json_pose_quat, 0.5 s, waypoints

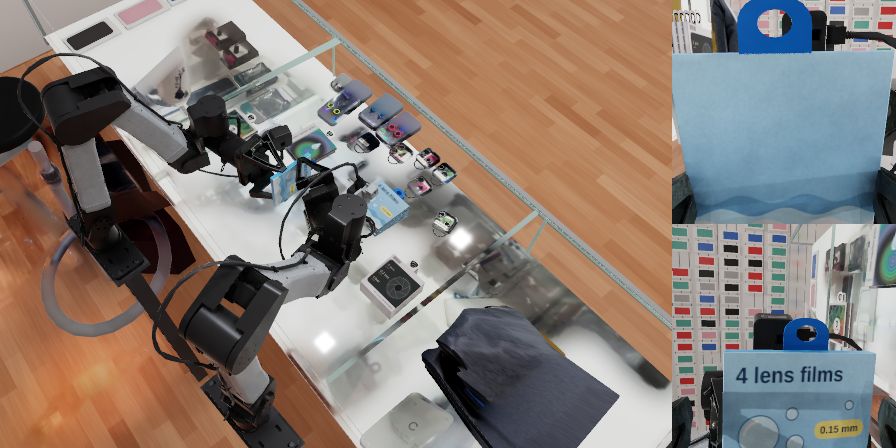R 344 -32 193, 35 93 -14, 1 -16 -99, 98. L 311 11 178, 15 -99 -1, 3 0 100, 91. Camera -52 -538 1099, 35 38 -86, 73 -68 0
{"right": {"position": [0.344, -0.032, 0.193], "rotation": [0.640, -0.747, 0.111, -0.139], "gripper": 0.098}, "left": {"position": [0.311, 0.011, 0.178], "rotation": [0.703, 0.707, 0.062, 0.042], "gripper": 0.091}}

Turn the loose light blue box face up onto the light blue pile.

{"right": {"position": [0.339, -0.018, 0.155], "rotation": [0.641, -0.745, 0.137, -0.124]}, "left": {"position": [0.312, 0.010, 0.178], "rotation": [0.703, 0.707, 0.061, 0.045], "gripper": 0.080}}
